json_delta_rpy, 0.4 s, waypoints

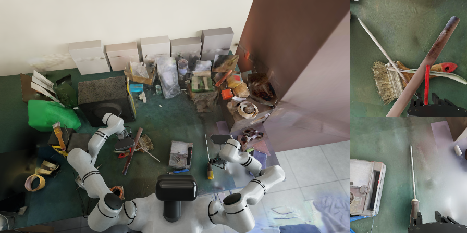R 279 -241 88, 13 1 -99, 1 -100 -1, 35. L 425 264 57, 12 -5 -99, -27 96 -8, 29. Camera -98 2 1243, 51 -1 -86, 0 -100 1

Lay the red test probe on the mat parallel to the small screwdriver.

{"right": {"position": {"x": 18.9, "y": -98.8, "z": 57.6}, "rotation": {"roll": -0.3, "pitch": -0.1, "yaw": -0.3}, "grip": 0.56}, "left": {"position": {"x": -0.2, "y": 0.3, "z": -10.5}, "rotation": {"roll": -0.4, "pitch": 0.7, "yaw": -0.3}, "grip": 0.45}}
